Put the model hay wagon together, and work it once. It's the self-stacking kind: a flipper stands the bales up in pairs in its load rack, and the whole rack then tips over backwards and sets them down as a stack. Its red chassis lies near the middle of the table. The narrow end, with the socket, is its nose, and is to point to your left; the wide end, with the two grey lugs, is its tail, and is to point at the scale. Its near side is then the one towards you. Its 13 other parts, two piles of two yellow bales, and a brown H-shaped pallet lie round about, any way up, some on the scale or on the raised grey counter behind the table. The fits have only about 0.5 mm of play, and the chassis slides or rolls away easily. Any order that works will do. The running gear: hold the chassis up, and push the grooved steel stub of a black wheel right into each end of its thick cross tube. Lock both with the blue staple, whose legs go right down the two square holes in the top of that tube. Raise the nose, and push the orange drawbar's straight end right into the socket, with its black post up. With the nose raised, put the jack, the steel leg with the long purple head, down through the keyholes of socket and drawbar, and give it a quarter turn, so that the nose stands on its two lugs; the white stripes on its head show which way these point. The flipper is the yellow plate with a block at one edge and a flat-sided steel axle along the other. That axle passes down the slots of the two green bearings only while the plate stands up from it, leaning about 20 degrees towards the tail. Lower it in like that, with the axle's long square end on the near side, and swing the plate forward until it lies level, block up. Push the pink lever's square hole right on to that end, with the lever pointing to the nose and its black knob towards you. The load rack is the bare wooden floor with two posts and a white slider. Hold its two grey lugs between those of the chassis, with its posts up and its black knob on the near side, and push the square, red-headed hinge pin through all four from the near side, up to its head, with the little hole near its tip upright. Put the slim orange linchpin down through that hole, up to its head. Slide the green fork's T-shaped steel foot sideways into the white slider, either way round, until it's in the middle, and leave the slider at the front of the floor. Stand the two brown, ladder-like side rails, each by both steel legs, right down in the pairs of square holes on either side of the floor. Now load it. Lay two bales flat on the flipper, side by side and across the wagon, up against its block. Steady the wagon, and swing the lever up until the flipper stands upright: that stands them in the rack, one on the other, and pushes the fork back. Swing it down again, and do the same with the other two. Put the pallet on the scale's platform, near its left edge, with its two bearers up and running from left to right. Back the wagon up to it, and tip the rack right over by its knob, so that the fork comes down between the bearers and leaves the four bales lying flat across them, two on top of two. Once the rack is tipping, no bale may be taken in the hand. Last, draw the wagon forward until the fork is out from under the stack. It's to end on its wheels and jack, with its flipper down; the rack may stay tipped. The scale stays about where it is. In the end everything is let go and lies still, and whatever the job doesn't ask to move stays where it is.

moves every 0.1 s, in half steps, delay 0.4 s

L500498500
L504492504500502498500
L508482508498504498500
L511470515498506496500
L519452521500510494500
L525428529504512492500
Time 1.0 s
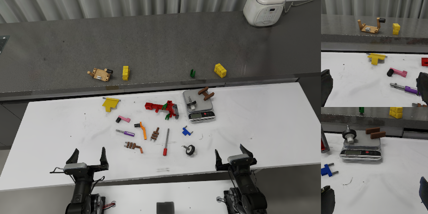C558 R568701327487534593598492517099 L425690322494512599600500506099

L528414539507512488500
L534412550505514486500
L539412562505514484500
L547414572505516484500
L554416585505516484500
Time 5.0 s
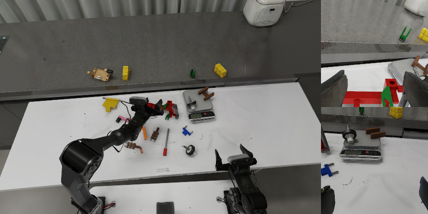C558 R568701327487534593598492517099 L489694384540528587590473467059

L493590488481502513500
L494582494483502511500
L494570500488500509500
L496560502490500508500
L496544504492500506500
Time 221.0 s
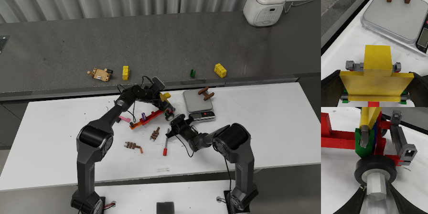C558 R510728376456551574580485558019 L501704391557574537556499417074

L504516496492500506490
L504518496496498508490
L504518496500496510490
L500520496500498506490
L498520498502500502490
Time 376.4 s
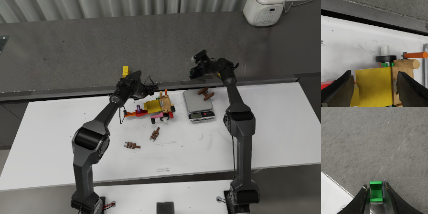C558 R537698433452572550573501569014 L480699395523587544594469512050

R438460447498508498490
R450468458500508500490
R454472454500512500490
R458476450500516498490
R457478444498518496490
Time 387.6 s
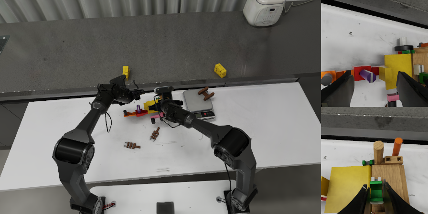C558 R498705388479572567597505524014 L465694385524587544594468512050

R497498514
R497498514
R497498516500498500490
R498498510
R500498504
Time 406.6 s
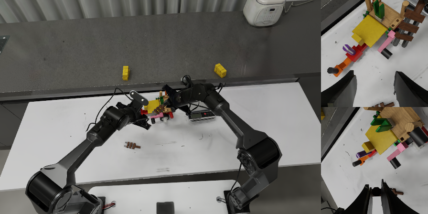C558 R501680372444578528570563466009 L474682359522582553583513446044

R511480571540482466491 L475524557479456473500
R513478571540482466491 L473526555481456473500
R513478569540484466491 L471530555481458473500
R511478567540484468491 L471530555481458471500
R511478565538486468491 L469532557481458471500
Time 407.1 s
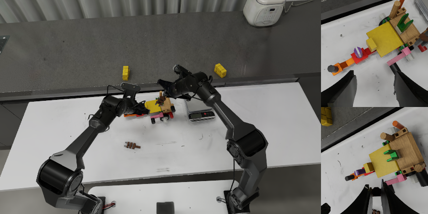C558 R501678383455582535586551490009 L470685370520584550596494471044

R513478565538486468491 L467532555481458471500
R514476549531490475491 L476524535487470479500
R514476551531492475491 L483518525489476481500
R513476555533490472491 L485514523489478483500
R512472547531492477491 L491508516493482486500
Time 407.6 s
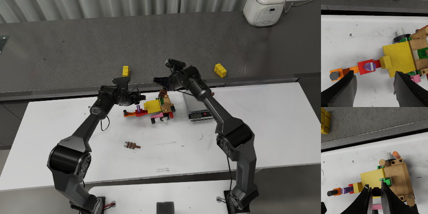C558 R501679393466584543594534507009 L465690381520586547598478497044

R514476543529494477491 L494504506494488490500
R514476541529494479491 L496498498496494492500
R512476541529494479491 L498496498498496494500
R512470537527496485491 L500496498498496494500
R512468533525496489491 L500496496498496494500
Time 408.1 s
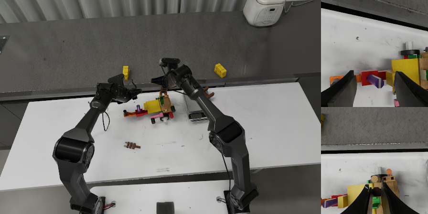C558 R501682400476584549597518517009 L461695387521587545595471513044

R513466529522498493491 L500496498498496496500
R513468527522498493491 L498498498
R513472527522498493491 L498498496
R513476527522498491491
R511470525522498493491
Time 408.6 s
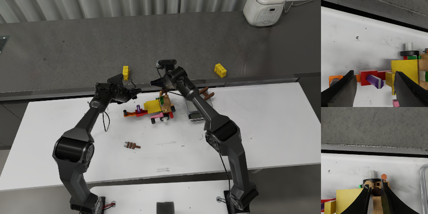C558 R501685402481584551597509521009 L461695387522587545594469515044

R511464523522498495491
R511462523520498497491
R511458523520498497491
R511456523520500497491
R511456523520500497491
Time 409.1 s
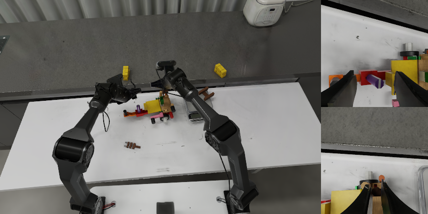C558 R502688402483584552597506522009 L461695387522587544594468516044

R509458520518500499491
R507466514514500499491
R504476508510500500491
R502488504
hold
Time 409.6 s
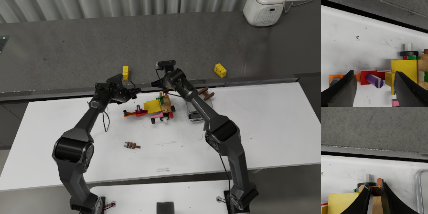C558 R502686404484582555597504522009 L461695387522587545593468516044

R502504498
R500506498
R500504498
hold
hold
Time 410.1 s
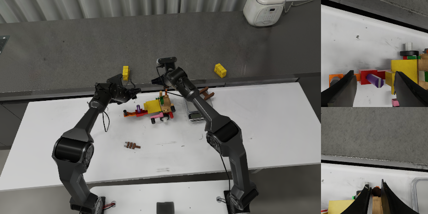C558 R503682405484579559597503523009 L461695387522587544594468516044

R500508496
R498512494
R498520494
R498526498
R498532500
R498530502
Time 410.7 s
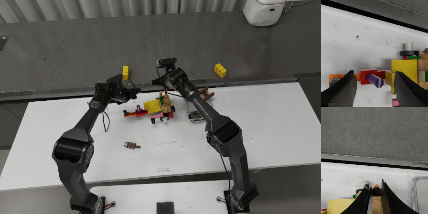C558 R503684405484579559597503523009 L461695387522587544594468516044

R498524502
R498518502
R498516502
R498516502
R500512502
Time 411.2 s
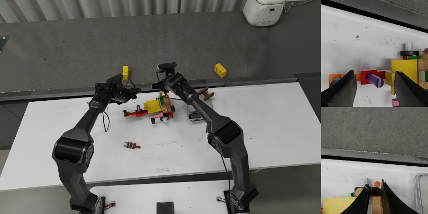C558 R503690404484579559597503523009 L461695387522587544594468516044

R500514502
R500516502
R500514502
R502510502
R500508502
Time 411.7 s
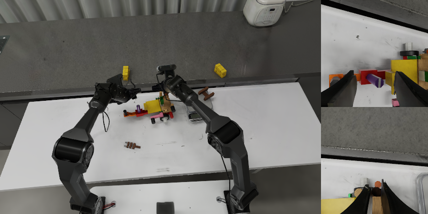C558 R503692404484579559597503523009 L461695387522587544594468516044

R500506500
R500506500
R502506500
R500506500
R500504500
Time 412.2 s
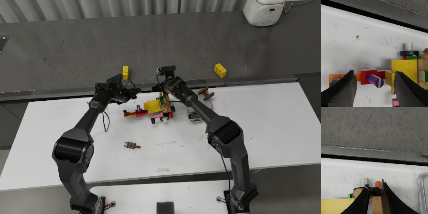C558 R502694404484579559597503523009 L461695387522587544594468516044

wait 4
R502506502
R502508502
R502508502
R502508502
R502508502
R502510502
R502510502
R502512502
R504508502
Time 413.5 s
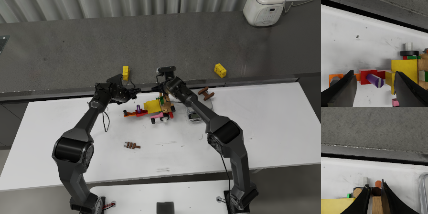C558 R502695404484579559597503523009 L461695387522587544594468516044

R504506502
R504504500
R504504500
R504502502
hold
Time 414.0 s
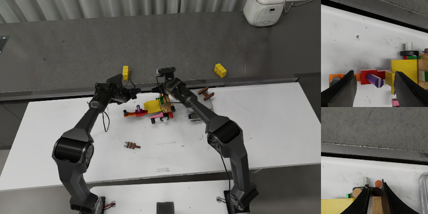C558 R502696404484579559597503523009 L461695387522587544594468516044

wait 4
R500506500
R496510498
R496514498
R494516498
R494512498
R494508498
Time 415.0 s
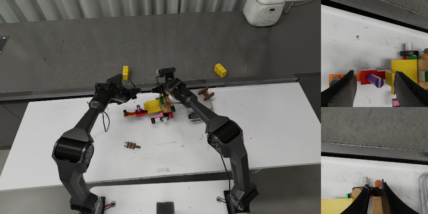C558 R502697404484579559597503523009 L461695387522587544594468516044

R494504498
R494504496
R494504496
R494504498
R496504498
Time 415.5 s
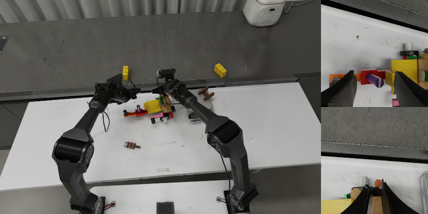C558 R502699405484579559597503522009 L461695387522587544594468516044

R496504498
R496504498
R498504498
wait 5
R500502500500498500514
R500502500500498500512
R500502498500498500508
R498494500
R498490500
R498490500
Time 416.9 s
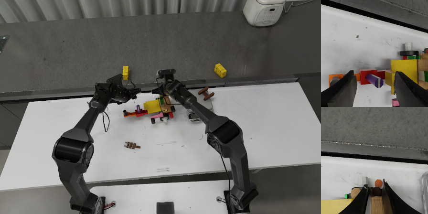C558 R502699404484579559597503523016 L461695387522587544594468516044

R498490502
R498490500
R498490500
R500492502
R500492502
R500492502
R500494500
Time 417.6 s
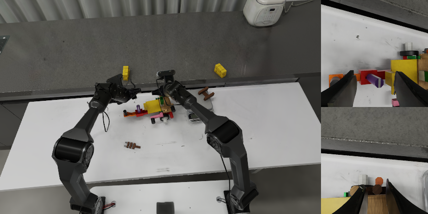C558 R502700404484579559597503524020 L461695387522587544594468516044

hold
hold
hold
hold
R502486492 L495496514504502504506
R505468486 L491494528508502508506
